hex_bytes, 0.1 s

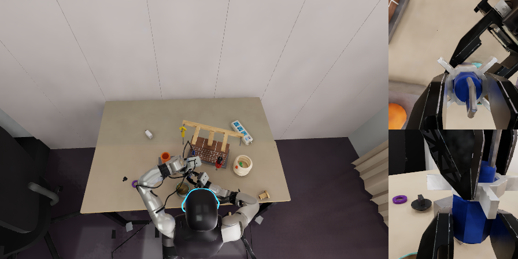R -5 1057 412, -86 0 50, 50 0 86, 30. L 2 1018 413, 33 94 10, 27 1 -96, 34. Camera 1189, 2 83 56, 100 -3 0

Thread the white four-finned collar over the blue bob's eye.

800800800800800800FFF8008008008077EF7FC57E
